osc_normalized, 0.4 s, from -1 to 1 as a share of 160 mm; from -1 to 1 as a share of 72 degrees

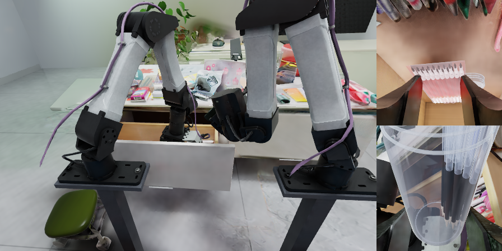R 265 -26 475, 97 6 -23, -11 -72 -69, 51. L 307 172 316, 7 15 -99, -98 22 -4, 38. Camera -320 11 819, 84 9 -54, 8 -100 -4

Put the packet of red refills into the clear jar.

[0.000, 0.000, 0.000, 0.000, 0.000, 0.000, 0.16, -0.007, 0.006, -0.007, 0.003, 0.004, 0.001, 0.48]
